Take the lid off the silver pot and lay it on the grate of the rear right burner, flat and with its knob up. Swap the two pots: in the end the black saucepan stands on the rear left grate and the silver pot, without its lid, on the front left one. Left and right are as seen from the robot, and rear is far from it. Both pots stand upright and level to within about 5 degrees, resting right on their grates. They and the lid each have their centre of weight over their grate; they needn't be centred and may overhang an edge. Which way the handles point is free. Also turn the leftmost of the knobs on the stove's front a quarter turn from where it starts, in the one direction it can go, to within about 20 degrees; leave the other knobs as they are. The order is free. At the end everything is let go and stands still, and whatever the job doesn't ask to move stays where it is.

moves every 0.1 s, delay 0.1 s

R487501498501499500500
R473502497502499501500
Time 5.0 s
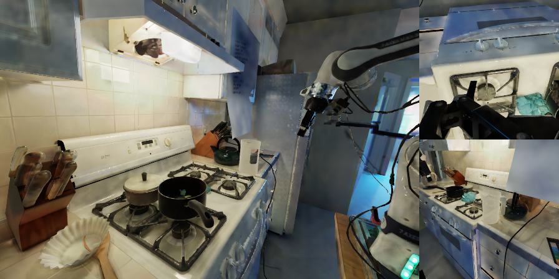C512 R600531424472596501446485417088e690457327

R448503494504498501500
R428505492505498502500
R414507490505497501500
R408508490505497501500
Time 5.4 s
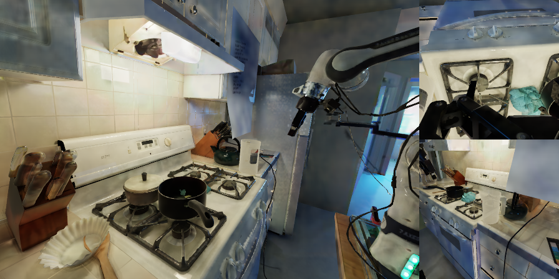C512 R590531423470595504449488415088e688456330

R405507492505497501500
R403506495505497501500
R402506496504497501500
R401508497504497501500
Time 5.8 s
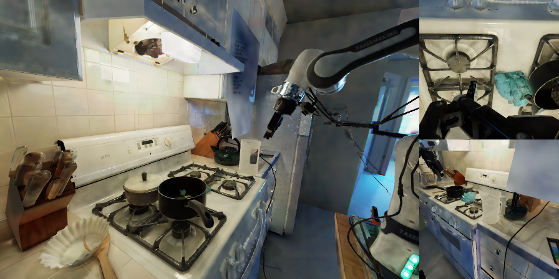C512 R560534417467594510454494412088e674448341

R400511497504498502500
R399513497503498502500
R400517496503498502500
R400519497503498502500
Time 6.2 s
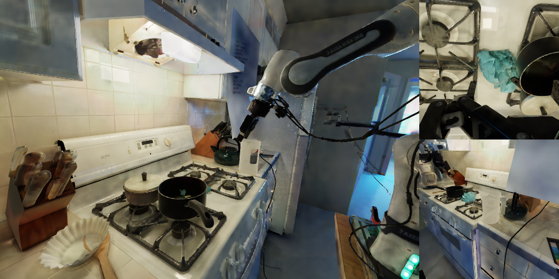C512 R533537414465593513457497410088e655444351

R400522498503498501500
R400524498503498502500
R399527498502498502500
R400530497502498502500
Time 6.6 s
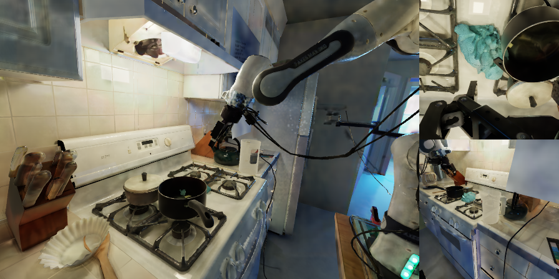C512 R506544410463592515460499408088e633446360

R400533497502498502500
R400534497502498503500
R404533497501499503500
R408531498501499503500
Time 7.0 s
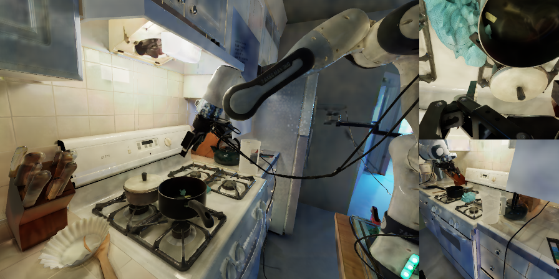C512 R483552408461591515463500407088e614454366

R419526500501499503500
R430522502
R447515504
R459510504
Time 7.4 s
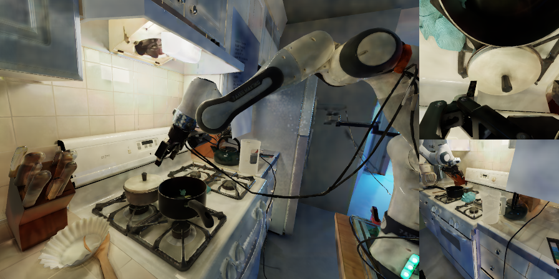C512 R461561405458590514465498406088e596468370

R474504505
R484499505
R491497505
R496497504
